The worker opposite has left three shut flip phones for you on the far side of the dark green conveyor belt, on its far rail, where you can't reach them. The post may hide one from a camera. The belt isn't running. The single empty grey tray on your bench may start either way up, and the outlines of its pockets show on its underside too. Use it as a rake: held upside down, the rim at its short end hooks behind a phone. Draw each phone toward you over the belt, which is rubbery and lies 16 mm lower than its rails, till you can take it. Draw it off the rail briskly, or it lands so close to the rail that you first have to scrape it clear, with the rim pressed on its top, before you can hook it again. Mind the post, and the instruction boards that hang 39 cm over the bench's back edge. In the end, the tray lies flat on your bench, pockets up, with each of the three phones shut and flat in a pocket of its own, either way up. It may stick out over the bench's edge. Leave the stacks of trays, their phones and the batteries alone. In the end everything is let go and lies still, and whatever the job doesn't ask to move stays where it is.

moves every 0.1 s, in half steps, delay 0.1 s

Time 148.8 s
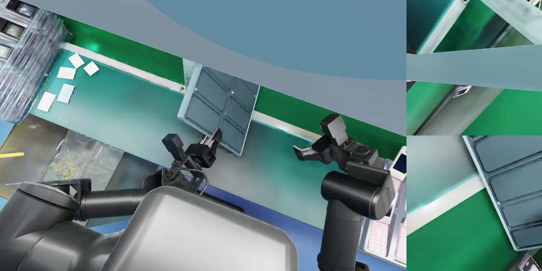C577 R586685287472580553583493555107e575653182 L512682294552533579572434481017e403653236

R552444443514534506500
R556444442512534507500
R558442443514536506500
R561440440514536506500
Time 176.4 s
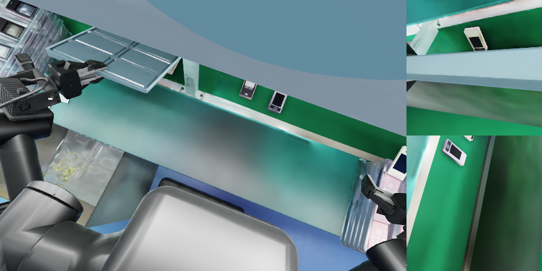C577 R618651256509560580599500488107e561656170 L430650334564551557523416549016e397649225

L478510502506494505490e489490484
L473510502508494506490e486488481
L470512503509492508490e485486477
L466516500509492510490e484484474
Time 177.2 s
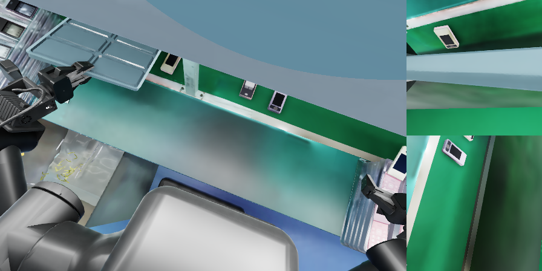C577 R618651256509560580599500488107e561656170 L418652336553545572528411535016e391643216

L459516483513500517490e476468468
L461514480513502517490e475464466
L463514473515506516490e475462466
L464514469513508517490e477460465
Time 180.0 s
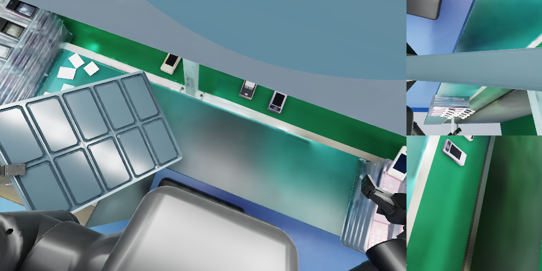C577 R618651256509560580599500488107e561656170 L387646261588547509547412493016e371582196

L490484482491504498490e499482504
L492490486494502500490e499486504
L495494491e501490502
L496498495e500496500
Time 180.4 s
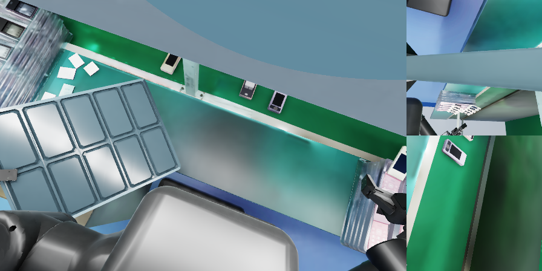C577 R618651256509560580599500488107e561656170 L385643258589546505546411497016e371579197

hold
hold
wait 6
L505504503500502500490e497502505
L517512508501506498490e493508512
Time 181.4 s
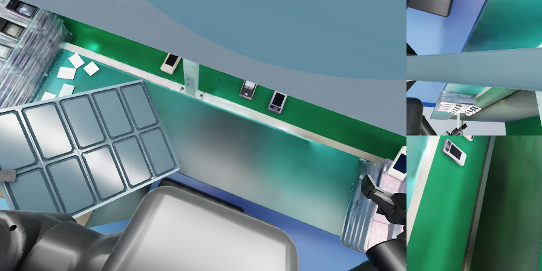C577 R618651256509560580599500488107e561656170 L385643258588547505547412497016e370579197

L534524515503512491490e487520520
L553534524508518485490e484532530
L572542531511522482490e480540539
L589546534513526480490e479544548
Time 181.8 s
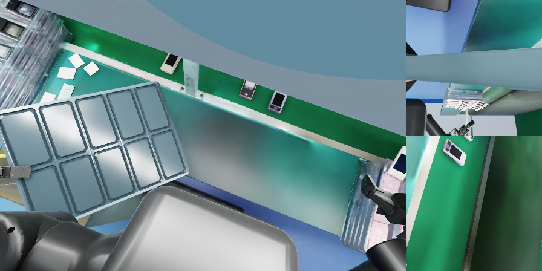C577 R618651256509560580599500488107e561656170 L392648261591541499541409490016e368583201

L606546535516528476490e480548558
L621542535517530474490e481552568
L631536532517530472490e483552578
L638526528519530472490e488548587
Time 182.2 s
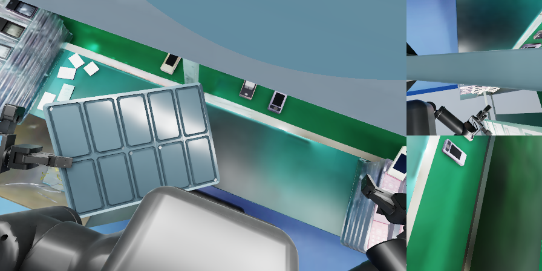C577 R618651256509560580599500488107e561656170 L418658269595525482519406471016e365593215

L642518521519530473490e492542594
L641508512517528474490e498536599
L637500505516526476490e503528603
L629496499513522481490e508516606
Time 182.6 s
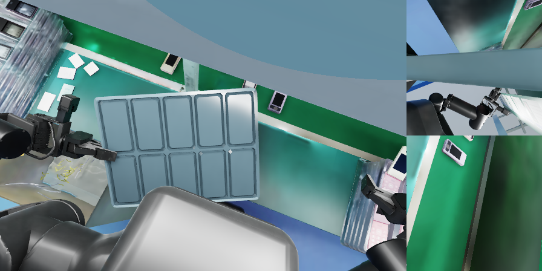C577 R618651256509560580599500488107e561656170 L442661272594512469498409458016e364599231

L617492494512518484490e514504604
L600492491511516488490e517492601
L583496490509512495490e523480598
L567498493508506500490e525468591
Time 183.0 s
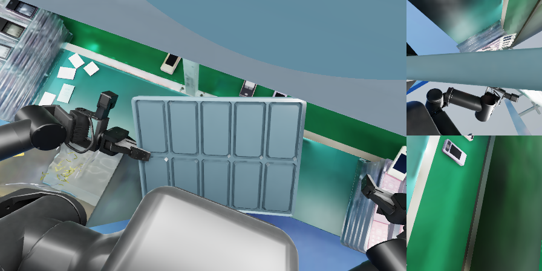C577 R618651256509560580599500488107e561656170 L465661272592506460485414451016e366600251

L549504498507502504490e526460582
L531510505507498510490e528452573
L517522501505494515490e525452557
L501522512505488517490e530438558
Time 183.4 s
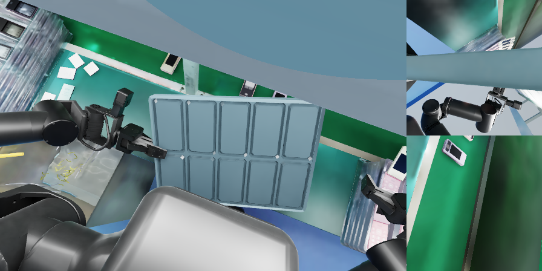C577 R618651256509560580599500488107e561656170 L475661274592513462489417445016e370593265

L488526524506484521490e538414572
L477532534508480527490e548392586
L464534542509476529490e560374597
L455532547511476530490e570360609
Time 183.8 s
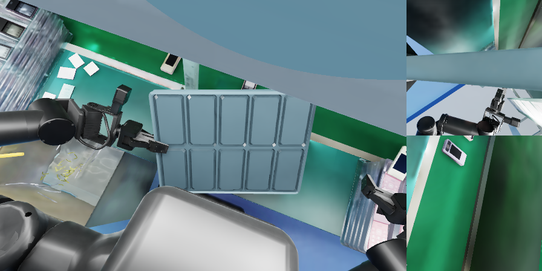C577 R618651256509560580599500488107e561656170 L474663279593522470500420440016e369591264

L452530548511476530490e578354617
L452526543510480528490e586356621
L458524535507484525490e589366624
L470520519503490518490e588386622
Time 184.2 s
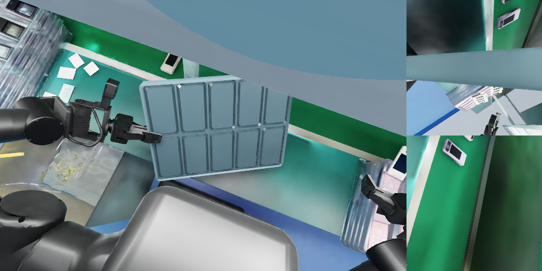C577 R618651256509560580599500488107e561656170 L468666287592535485518425436016e369583263

L485514498498498509490e584412613
L495508491e579430604
Le576432601
Le576432601
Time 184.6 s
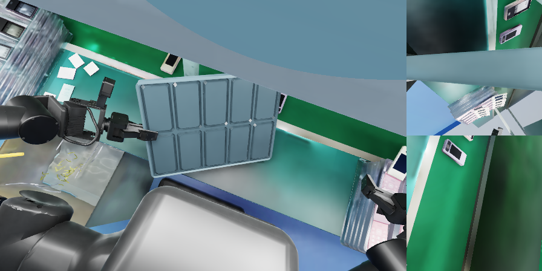C577 R618651256509560580599500488107e561656170 L465668288590541487524427436016e370578265

Le576432601
L502500499544518493490
L502500499586538489490
L499500498594542487490
L498502501594540485490e492540486
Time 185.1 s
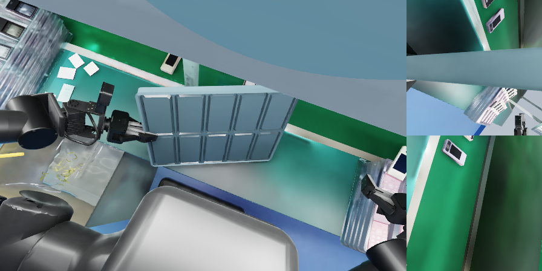C577 R618651256509560580599500488107e561656170 L465668288590541487505460409016e370580265

L499502502594540485490e492546488
L506496513597542484490
L505492517599542483490
L504496513597542484490
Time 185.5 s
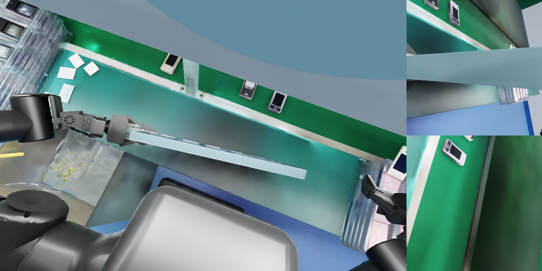C577 R618651256509560580599500488107e561656170 L465668287590542487472531409016e369587264

L503494512597542484490
L506492513598542486490
L505492511600542485490
L503492512600542485490
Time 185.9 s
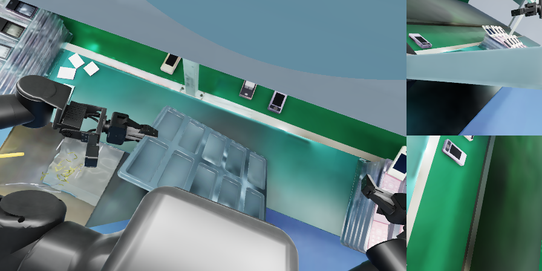C577 R618651256509560580599500488107e561656170 L465669287590541487457587476016e369588265

L502492508556524492490
L504494505512504497490e496502493
L503498503e498508494
L504496505
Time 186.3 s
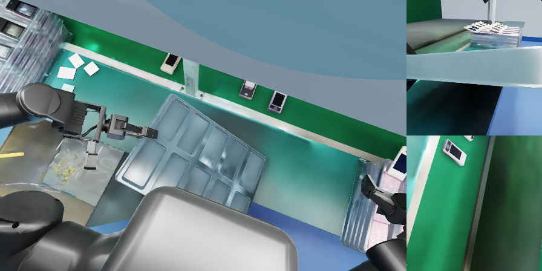C577 R618651256509560580599500488107e561656170 L465668287590541488459591501016e369585263

L502496506
hold
hold
hold
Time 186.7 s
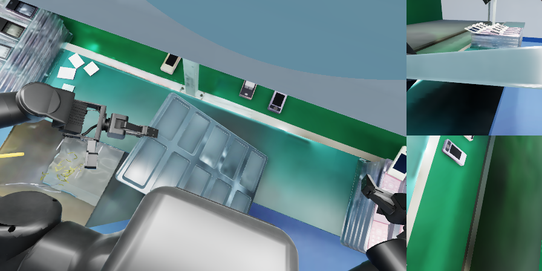C577 R618651256509560580599500488107e561656170 L465668288591541488459591502016e369586263

hold
hold
hold
hold
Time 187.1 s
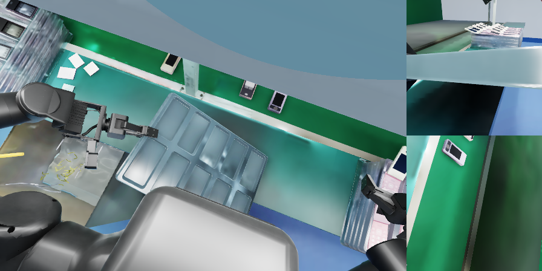C577 R618651256509560580599500488107e561656170 L465668288591540488460591502016e369586263

L496498501e499498498
L487498504502500501490e498494494
L471500507e494490487
L453498512504500501490e492488479
L444496515506498500490e487488470
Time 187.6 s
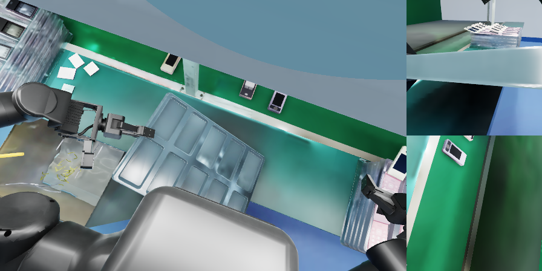C577 R618651256509560580599500488107e561656170 L461668288591541488460591503016e368585261

L438494514508494498490e485488463
L434492511507494496490e485494456
L433494505503492495490e484502453
L440492501502490491490e485510450
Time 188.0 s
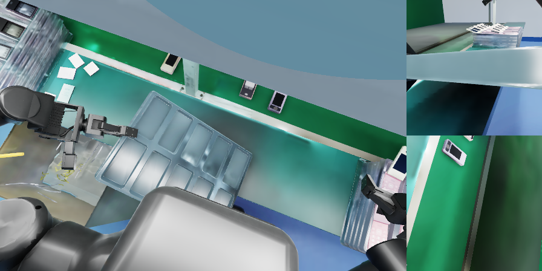C577 R618651256509560580599500488107e561656170 L448667289592539491461592505016e365584254

L448494494500490487490e487520450
L459498489500492485490e490528451
L471500488500492485490e493534456
L484502488497492484490e496536464
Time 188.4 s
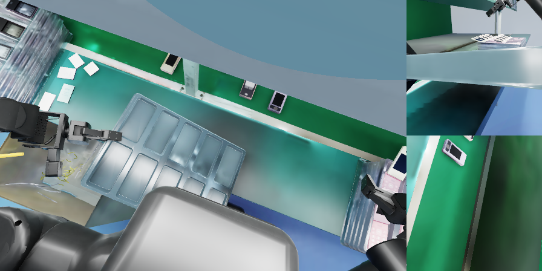C577 R618651256509560580599500488107e561656170 L437667285595530495470596502016e363588244

L492502488497494484490e498534471
L497502490499496488490e500528479
L499500496498498494490e500516487
Le501508496
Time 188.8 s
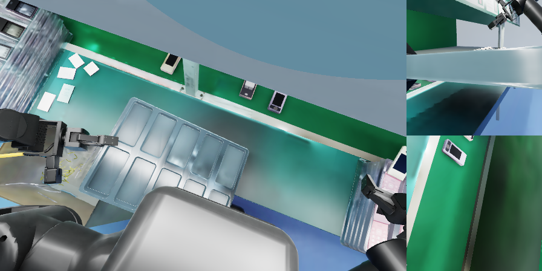C577 R618651256509560580599500488107e561656170 L436668283597522497478598499016e363593240

hold
hold
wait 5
L489506505502494499490e499506490
L458522519506480498490e500520466
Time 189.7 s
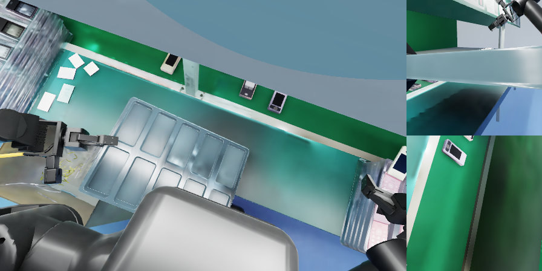C577 R618651256509560580599500488107e561656170 L436668283598521498478598499016e363596237

L419546528512464497490e503540439
L400568521513454494490e513566419
L408588500511450488490e528590412
L441604478508450483490e545608418
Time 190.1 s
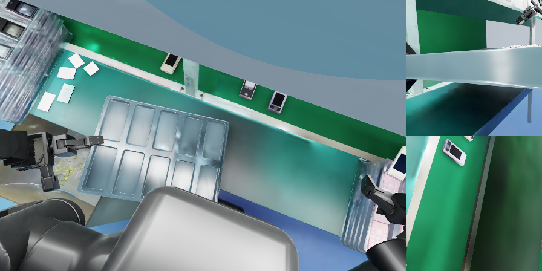C577 R618651256509560580599500488107e561656170 L419679286596518523481598501016e365604226

L486612458504458478490e559616432
L528602452503470476490e567610453
L549580462502480479490e563590473
L544548479502490485490e543558489
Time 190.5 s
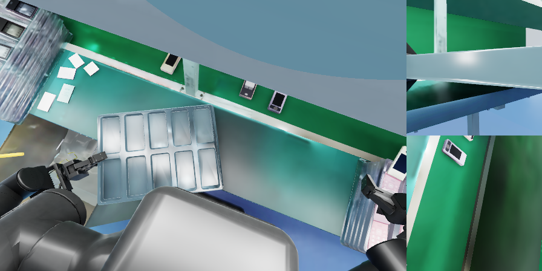C577 R618651256509560580599500488107e561656170 L418702275587503549497600499016e376625213

L522518496502496493490e518524499
L504502505
L499498504
hold
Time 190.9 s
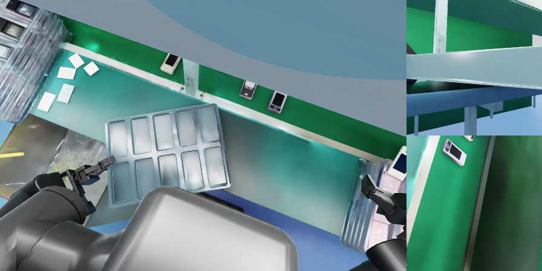C577 R618651256509560580599500488107e561656170 L421705274586500550500600500016e380631213

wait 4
L498526507
L497548511500502500490
L500540513
L501514510500500500538
L501502504500500500538
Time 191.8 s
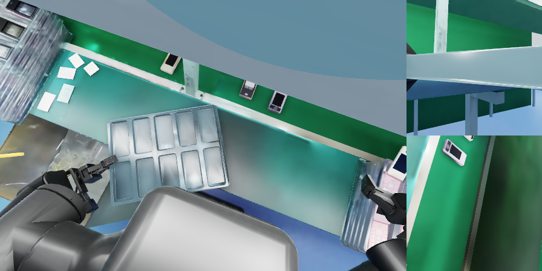C577 R618651256509560580599500488107e561656170 L421711276587500550500600500019e382635217

L499502498500502500530
L499502498500500500511
L499504498
L499504498
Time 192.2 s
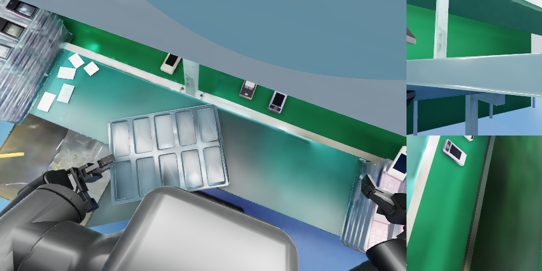C577 R618651256509560580599500488107e561656170 L421711276587499549501600500052e383635218

hold
hold
L485500490500500500533
L472496483501500502533
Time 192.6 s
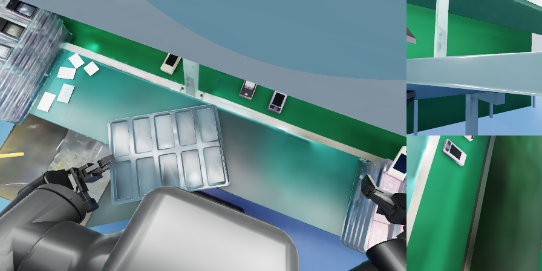C577 R618651256509560580599500488107e561656170 L420711276587499550501600501062e382635218

L472498483499500502523
L483498491498502501507
L485498492
L485498492
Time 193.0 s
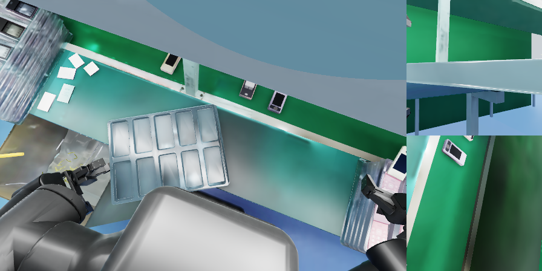C577 R618651256509560580599500488107e561656170 L416710273587500550500600500084e382634218

L487500491
L489500491
L489498493
L489500493
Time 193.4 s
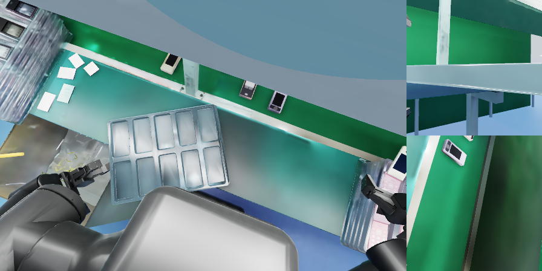C577 R618651256509560580599500488107e561656170 L414710272587500549500600500084e381634218

L490500495
L490500495
L493498496
L497500497
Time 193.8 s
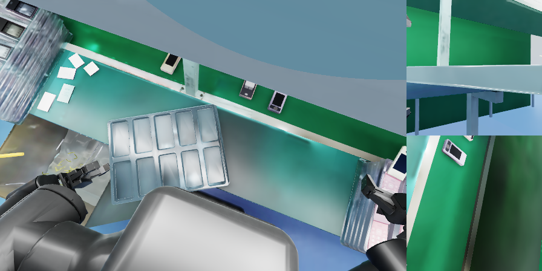C577 R618651256509560580599500488107e561656170 L412710271587500549500600500084e381633218

hold
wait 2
R499504504e502500499
R497512518e503500503
R492526536e502502508
